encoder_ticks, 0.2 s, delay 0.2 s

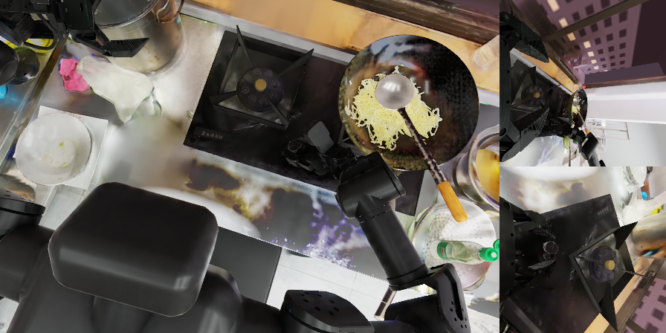R joints -18 -55 40 -113 -27 42 28, 411 -166 147, 28 53 -80, 88 -47 0, 49. L joints -5 62 9 -117 49 27 -48, 488 212 488, 47 -83 -29, -88 -46 -12, 94. Camera 140 -111 1114, 17 5 -98, 31 -95 0
1847,1423,2506,767,1735,2529,2370,49,1992,2751,2151,719,2604,2355,1504,94

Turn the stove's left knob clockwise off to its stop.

1850,1445,2526,808,1761,2498,2366,36,1992,2751,2151,719,2604,2355,1504,94
